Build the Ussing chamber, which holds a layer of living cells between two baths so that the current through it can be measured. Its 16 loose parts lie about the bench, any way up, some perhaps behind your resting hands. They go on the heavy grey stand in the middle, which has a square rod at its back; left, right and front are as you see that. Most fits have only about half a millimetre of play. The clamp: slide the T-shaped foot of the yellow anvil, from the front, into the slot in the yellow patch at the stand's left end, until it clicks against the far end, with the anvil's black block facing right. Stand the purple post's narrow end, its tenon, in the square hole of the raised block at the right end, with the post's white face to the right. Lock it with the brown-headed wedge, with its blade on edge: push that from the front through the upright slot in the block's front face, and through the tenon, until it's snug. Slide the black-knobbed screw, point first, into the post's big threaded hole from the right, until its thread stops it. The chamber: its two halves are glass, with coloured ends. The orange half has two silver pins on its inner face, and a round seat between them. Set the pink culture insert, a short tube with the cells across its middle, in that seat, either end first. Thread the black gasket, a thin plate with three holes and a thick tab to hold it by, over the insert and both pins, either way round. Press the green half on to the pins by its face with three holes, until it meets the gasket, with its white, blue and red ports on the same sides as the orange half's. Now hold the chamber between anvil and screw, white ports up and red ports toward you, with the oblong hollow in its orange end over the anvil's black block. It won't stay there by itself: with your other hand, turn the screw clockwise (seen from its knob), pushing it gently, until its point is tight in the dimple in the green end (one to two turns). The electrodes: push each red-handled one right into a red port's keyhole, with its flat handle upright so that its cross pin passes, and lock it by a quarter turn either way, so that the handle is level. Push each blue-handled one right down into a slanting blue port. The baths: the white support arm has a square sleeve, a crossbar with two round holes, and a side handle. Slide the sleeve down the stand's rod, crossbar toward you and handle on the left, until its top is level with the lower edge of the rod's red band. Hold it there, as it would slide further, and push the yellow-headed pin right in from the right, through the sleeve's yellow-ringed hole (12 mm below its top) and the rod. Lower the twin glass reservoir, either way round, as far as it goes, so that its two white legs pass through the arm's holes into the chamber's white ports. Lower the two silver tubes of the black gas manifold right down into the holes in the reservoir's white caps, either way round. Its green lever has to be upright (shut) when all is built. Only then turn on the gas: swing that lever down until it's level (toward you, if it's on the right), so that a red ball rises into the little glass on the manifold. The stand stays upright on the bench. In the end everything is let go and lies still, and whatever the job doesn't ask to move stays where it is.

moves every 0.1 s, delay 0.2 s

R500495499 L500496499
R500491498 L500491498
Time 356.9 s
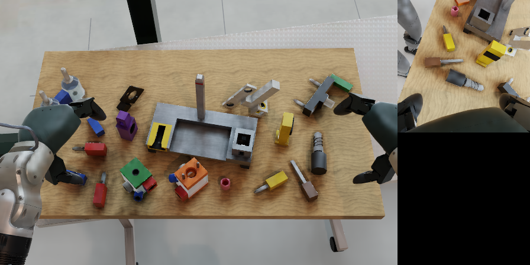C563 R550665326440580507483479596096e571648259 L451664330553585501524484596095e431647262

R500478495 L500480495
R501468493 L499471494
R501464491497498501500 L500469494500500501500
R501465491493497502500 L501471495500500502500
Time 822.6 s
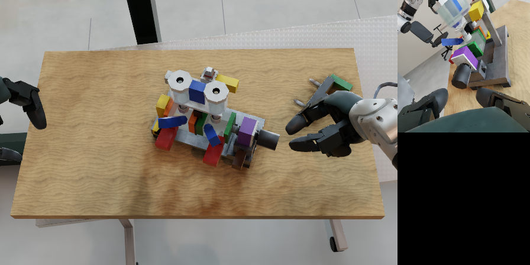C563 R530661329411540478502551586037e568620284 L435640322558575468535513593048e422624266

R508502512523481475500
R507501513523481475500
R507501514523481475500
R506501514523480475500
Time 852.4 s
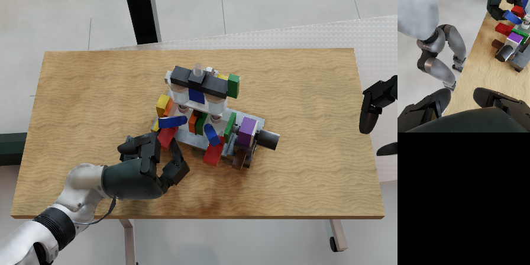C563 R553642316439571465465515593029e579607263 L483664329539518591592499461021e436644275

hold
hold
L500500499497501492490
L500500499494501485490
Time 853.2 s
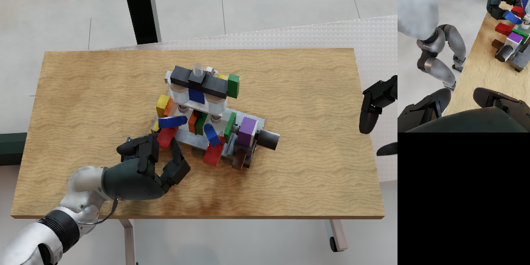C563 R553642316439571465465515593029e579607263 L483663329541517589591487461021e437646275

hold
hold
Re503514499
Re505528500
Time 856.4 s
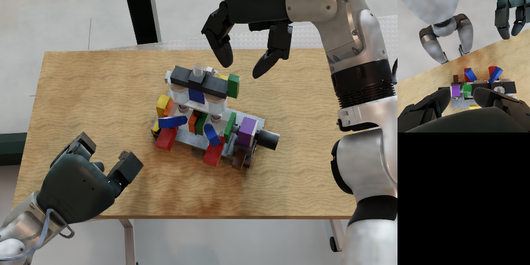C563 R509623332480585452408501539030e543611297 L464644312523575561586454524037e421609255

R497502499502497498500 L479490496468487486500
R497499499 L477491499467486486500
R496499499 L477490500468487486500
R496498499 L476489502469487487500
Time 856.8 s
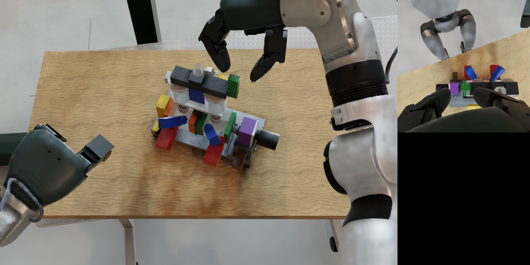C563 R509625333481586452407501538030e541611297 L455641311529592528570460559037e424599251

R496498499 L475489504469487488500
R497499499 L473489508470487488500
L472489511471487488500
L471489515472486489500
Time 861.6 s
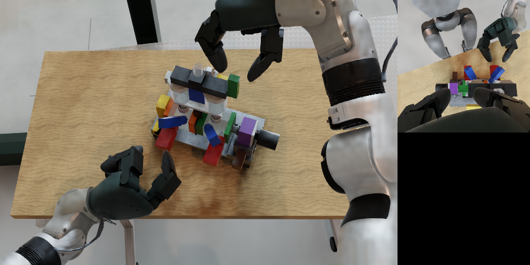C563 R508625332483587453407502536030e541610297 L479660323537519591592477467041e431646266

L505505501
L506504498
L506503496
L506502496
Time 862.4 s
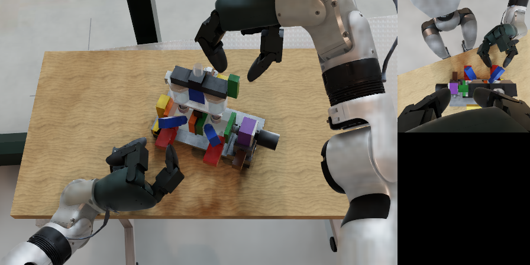C563 R508625332483587453407502536030e541610297 L480662325538517591592481465041e434648269

L502499498
hold
hold
hold
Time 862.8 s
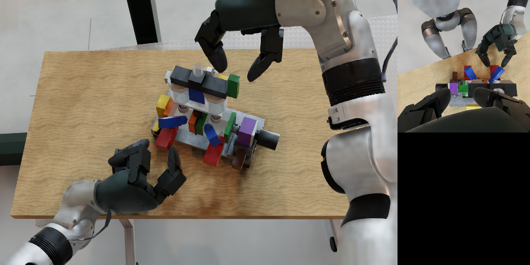C563 R508625332483587453407502536030e541610297 L481662324540517590591480464041e435648269

hold
L501502504499500499500
L502503507
L501503508
L500502508
L501502508
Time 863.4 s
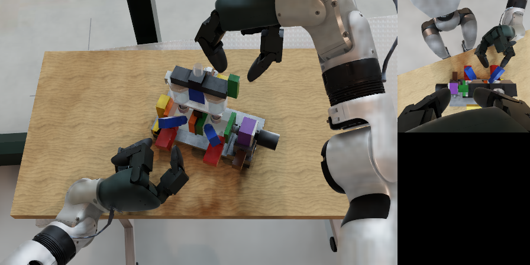C563 R508625332483587453407502536030e541610297 L482663326541517590591480463041e436648270

L502502509
L501502509e505496511
L500502507e503495510
L499502505
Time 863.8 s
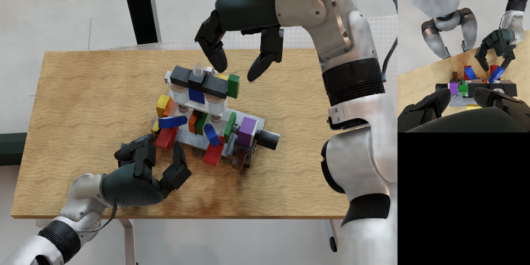C563 R508625332483587453407502536030e541610297 L483663328541517590591480463041e437648272

L498503503499499500488
L499501502500500500488
L499500502500500500492
L499499502500500499495
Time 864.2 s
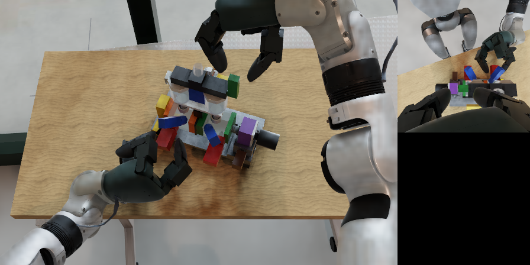C563 R508625332483587453407502536030e541610297 L483664329541517590591480463037e438648274

L499499502
hold
hold
hold
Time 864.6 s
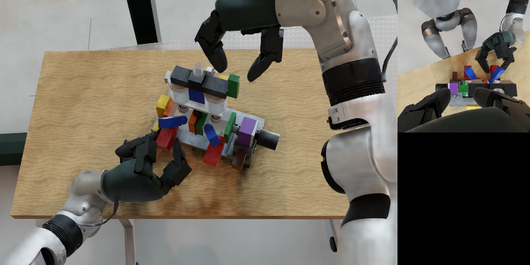C563 R508625332483587453407502536030e541610297 L483663329541517590590479463034e438648274

L500500501500500500468
L500500501500500500468
L500500501500499500480
L500500500500499500483
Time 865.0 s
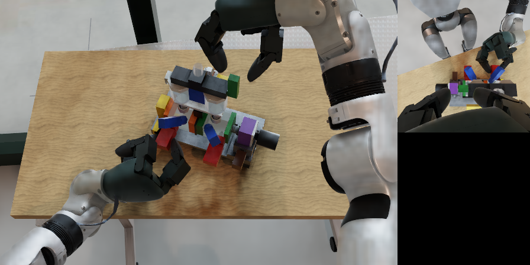C563 R508625332483587453407502536030e541610297 L483663329541517589590479462020e438648274

L500499500500500500483
L500500500500500500483
L500500500502499506490
L500500500505499513490
L500500500507499517490
L500500500507499518490
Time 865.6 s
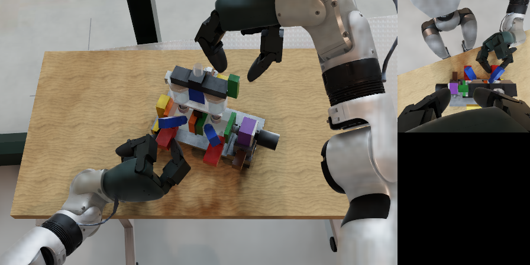C563 R508625332483587453407502536030e541610297 L483664329540518590592486462020e437647274

L500500500504500512490
L501500500502500506490e497491505
L501500500e499494504
hold
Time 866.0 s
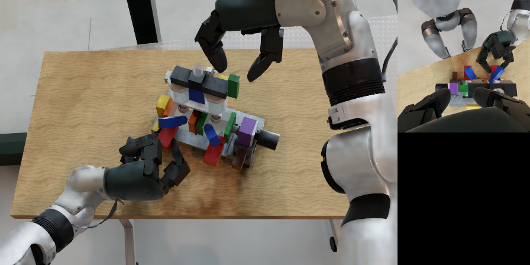C563 R508625332483587453407502536030e541610297 L483664329536518591593503463020e435644275

hold
hold
hold
L500499500502500506490
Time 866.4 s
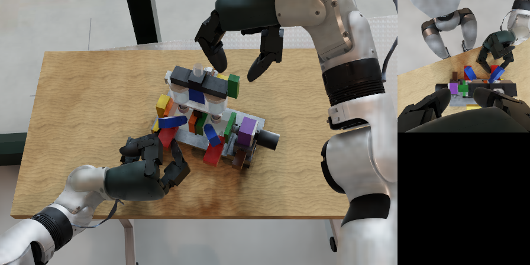C563 R508625332483587453407502536030e541610297 L483664329536518592593503463020e435642276

L500499500504500511490
L501499499504500510526
L501500499502500504526
L501500500501500501518
L500501499501501501514
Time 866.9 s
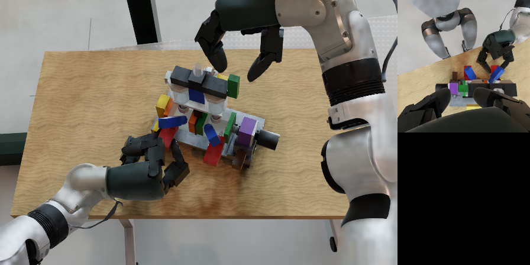C563 R508625332483587453407502536030e541610297 L483664329534518592592512464027e434640276

L499500499501501501510
L499501499501501501508
L499500500500500501506
L499500500500500501506
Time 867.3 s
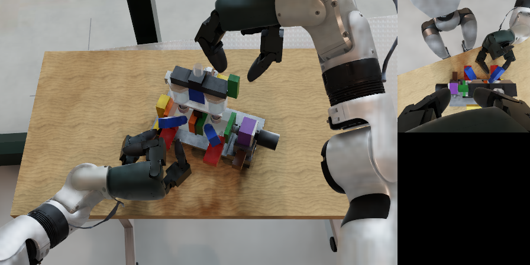C563 R508625332483587453407502536030e541610297 L483664329534518592592513463035e434640276

L500500500500500500505
L501500499500500500505
L500500500500500500505
L500500500500500500505
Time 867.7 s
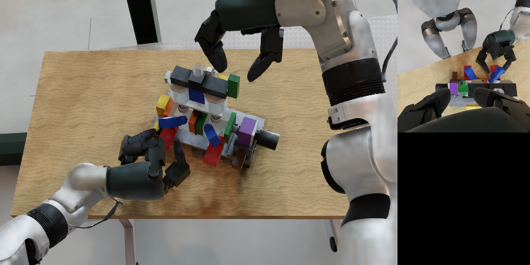C563 R508625332483587453407502536030e541610297 L483664329534518592592514463036e434640276

L500500500500500500505
L500500500500500500462
L500500500500500500462
L500500500498500495476
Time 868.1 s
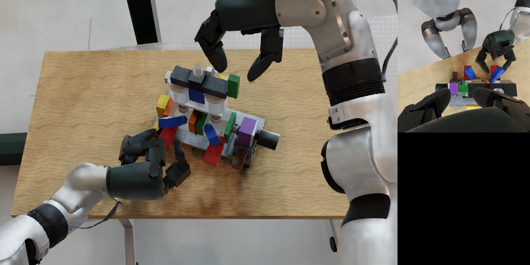C563 R508625332483587453407502536030e541610297 L483664329534518592592514463028e434640276

L500500500497500490482
L499500500495500487482e506504504
L499500500495501486482e506503504
L499501500497500491490
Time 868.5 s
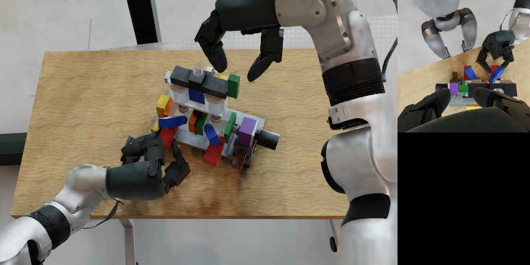C563 R508625332483587453407502536030e541610297 L483664329536518591593502463022e435641277

L499500501499500495490
hold
hold
hold
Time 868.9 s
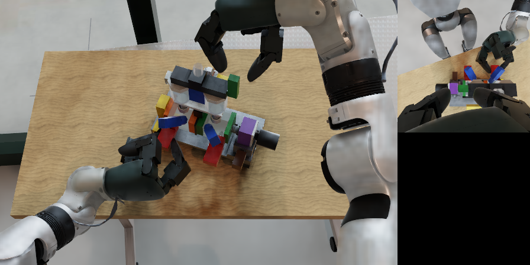C563 R508625332483587453407502536030e541610297 L483663329538518591592496462021e436642277

hold
L499500500500499500533
L500500500500499500533
L498500495500500500525
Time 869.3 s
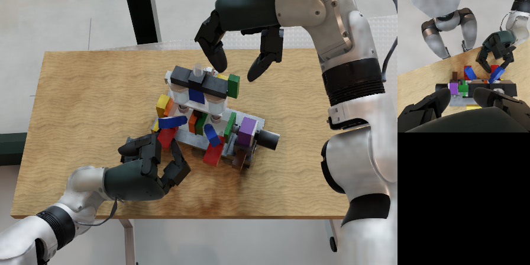C563 R508625332483587453407502536030e541610297 L483663329538517591593496462027e435642277

L497501490500500500517
L497501485500501500512
L498502485499501500509
L498502486499501500507
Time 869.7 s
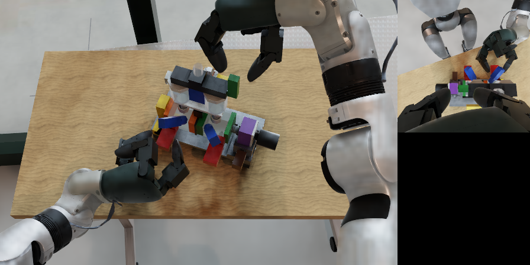C563 R508625332483587453407502536030e541610297 L481663327537517591593495463042e434642276

L500502490500501500506
L499501491500501501505
L499501491500501501505e496494500
L499502490499501500505e496494500
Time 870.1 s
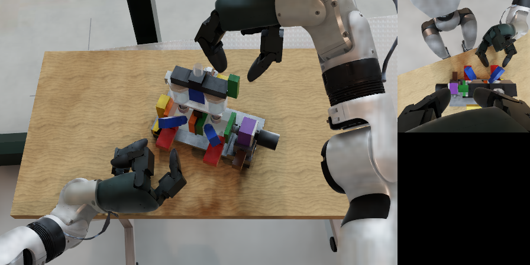C563 R508625332483587453407502536030e541610297 L480663324537517591593495463044e432641274

L499503490499500500505
L497502491499500500505
L499501493
L500502495
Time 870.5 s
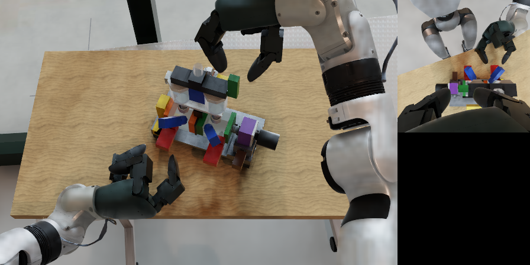C563 R508625332483587453407502536030e541610297 L480663321537517591593496463045e431639274

L501502497
L500503497
L500503497
L500502497
L501502498
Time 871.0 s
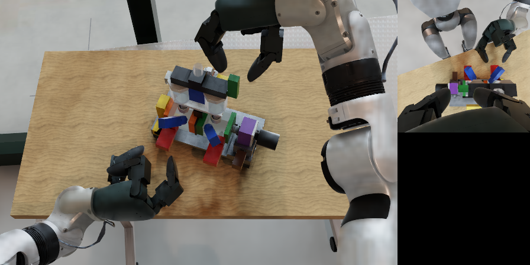C563 R508625332483587453407502536030e541610297 L479663321537517591593496463045e431639273

hold
hold
hold
hold
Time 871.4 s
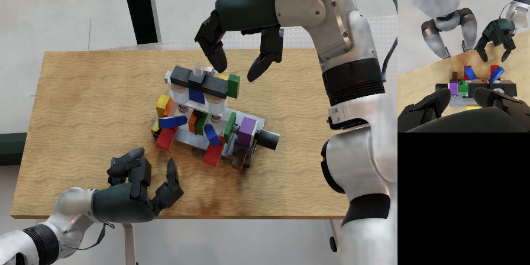C563 R508625332483587453407502536030e541610297 L480664320538517591592496462045e430639273

hold
R500499500503500499500 L499499500495498498500
R500497500506500498500 L498499500491496496500
R500494500512501496500 L494496499482492493500
R500492500516501493500 L490493500476489490500
R500496500516501493500 L485489499471487488500
R499501499514501494500 L485487499470487486500
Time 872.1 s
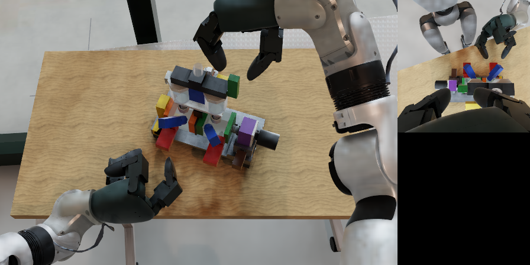C563 R508623332486592463407500536030e544612297 L477663320531532590595485472045e428635271

R500505500508502497500 L483484500470486486500
R500505500504502498500 L483484499469487486500
R500502501 L482483499469487486500
R502501501 L481483499469487485500
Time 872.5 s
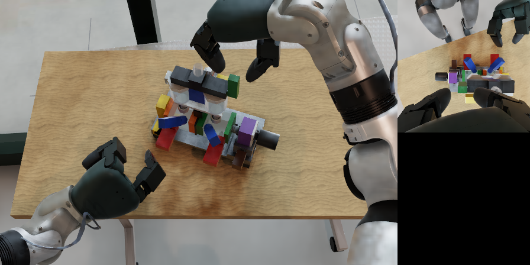C563 R507625332491596474407501536030e548613296 L469658321521559578594467499045e423626267

R503500502 L481483499470487485500
R503500502 L480483499470486485500
R503500503 L479483500470486485500
R503500503 L477482500470486485500
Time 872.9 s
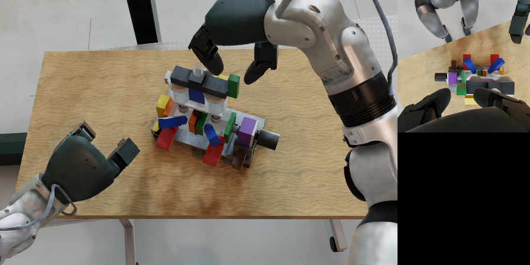C563 R507625332491596474407501536030e548614296 L460653322520581555586459530045e421615262

R502500502 L476482501470486486500
L475481501470485486500
L477480500471486486500
L477479500472486485500
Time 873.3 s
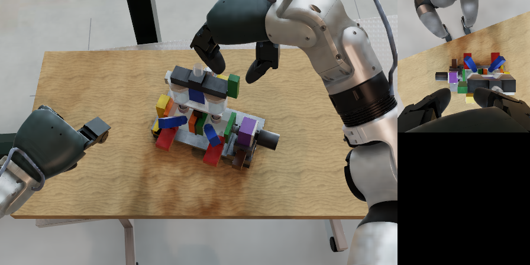C563 R508625332491596474407502537030e548614296 L452649322526594524572465560045e421609259

L477478501472486485500
L476477503473485486500
L478478503473485486500
L479479503473485486500
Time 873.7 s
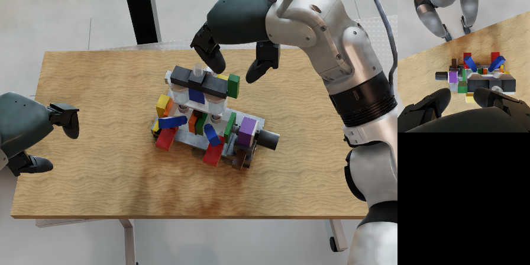C563 R508625332491596475407501537030e548614296 L442645321539591490554486583045e422608260

L482482503476486487500
L484484504479486489500
L490488503485489492500
L494490503490492494500
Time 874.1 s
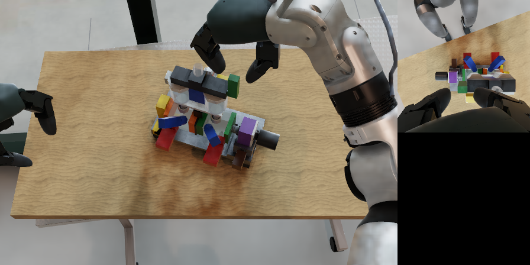C563 R508625332491596475407501537030e548614296 L437643321552580470541507591045e422609263

L496492503496495496500
L498492504501497497500
L498492504503498498500
L499492504503499499500
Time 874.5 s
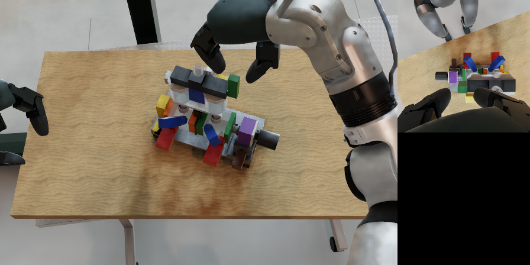C563 R508625332491596475407501537030e548614296 L435643321557574465536516592045e423610265

L499492504503499499500
L499493504503499499500
L499495503503499499500
L500496502
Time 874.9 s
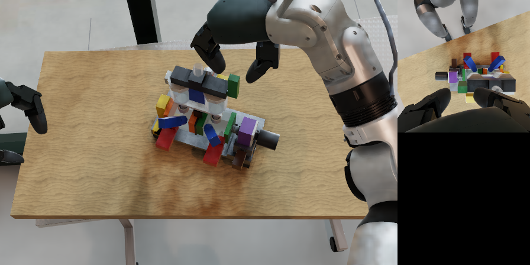C563 R508625332491596475407501537030e548614296 L435641322558574466535515592045e423610265

L500497501
hold
hold
hold
